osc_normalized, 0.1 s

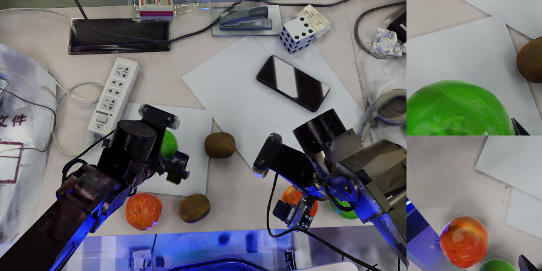R 245 -216 144, 10 8 -99, 77 -64 2, 83. L 373 28 99, 45 -30 -84, -55 -84 1, 76. Camera 189 -33 756, 28 -5 -96, -17 -98 0

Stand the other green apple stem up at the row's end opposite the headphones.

[0.137, 0.123, -0.018, -0.021, 0.021, 0.130, -1.00, -0.094, 0.145, 0.006, 0.000, -0.002, 0.037, 0.17]
